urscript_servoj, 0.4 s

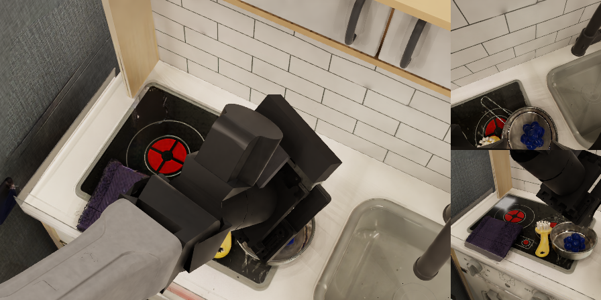R joints -10 87 52 -11 10 12, 367 -82 87, 64 -28 -72, -42 -91 -2, 57. Camera 84 -177 828, 40 21 -89, 48 -88 0
servoj([-0.1679, 1.5184, 0.9011, -0.1984, 0.1666, 0.2025])
rq_move(57)

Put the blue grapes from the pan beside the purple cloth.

servoj([-0.1775, 1.5490, 0.8665, -0.1945, 0.1822, 0.2176])
rq_move(52)
